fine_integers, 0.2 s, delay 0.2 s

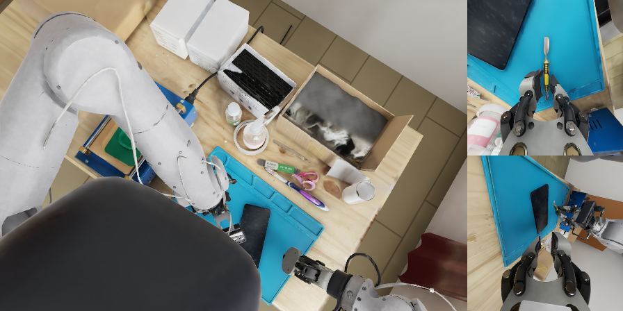R 213 -180 82, -7 84 -53, -18 51 84, 20. L 217 35 19, -10 -14 -99, -81 58 0, 12. Camera 198 -39 941, 17 11 -98, 54 -84 0
21328,-17984,8159,-3090,27104,15084,1981,21656,3505,1851,13614,-26577,1215,1249

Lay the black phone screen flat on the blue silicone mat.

21311,-17978,8164,-3080,27098,15097,1955,21623,3567,4658,13600,-26569,1177,3474
